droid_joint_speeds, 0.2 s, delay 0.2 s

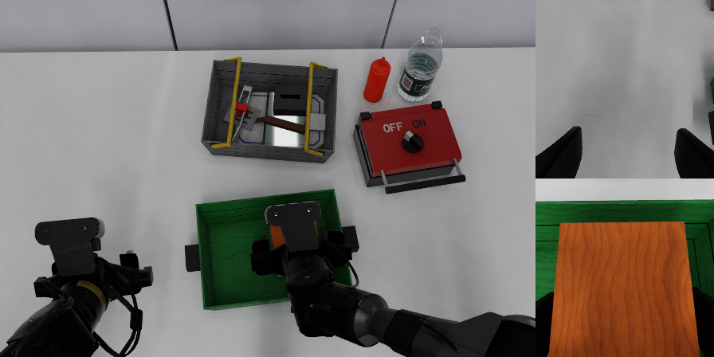R joints 58 111 -59 -61 33 99, 314 -19 69, 63 8 -77, 12 -99 0, 83. L joints -29 63 -27 40 31 -65, 254 247 149, 61 5 -79, 10 -100 1, 59. Camera 17 24 924, 43 0 -90, 0 -100 0

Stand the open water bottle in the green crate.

[-0.27, -0.22, -0.35, 1.02, 0.21, -1.37, 0.16, 0.00, 0.00, 0.00, 0.00, 0.00, 0.00, 0.40]
